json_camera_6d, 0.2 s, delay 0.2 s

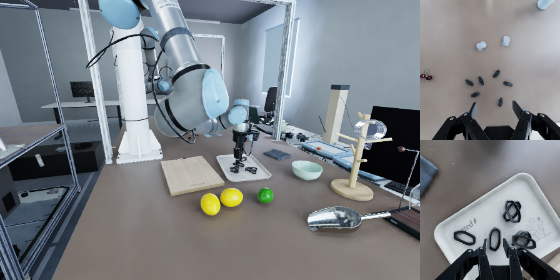R 156 112 1069, 0 95 30, -38 28 -88, 43. L -183 -228 1588, 0 95 30, 29 29 -91, 88. Camera 464, 0 -95 -31
{"right": {"position": [0.156, 0.112, 1.069], "rotation": [0.924, 0.112, -0.365, -0.382, 0.279, -0.881], "gripper": 0.043}, "left": {"position": [-0.183, -0.228, 1.588], "rotation": [0.957, -0.087, 0.278, 0.291, 0.289, -0.912], "gripper": 0.088}}

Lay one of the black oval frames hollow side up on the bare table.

{"right": {"position": [0.156, 0.125, 1.072], "rotation": [0.923, 0.113, -0.367, -0.384, 0.279, -0.880], "gripper": 0.042}, "left": {"position": [-0.183, -0.228, 1.588], "rotation": [0.957, -0.087, 0.278, 0.292, 0.289, -0.912], "gripper": 0.088}}
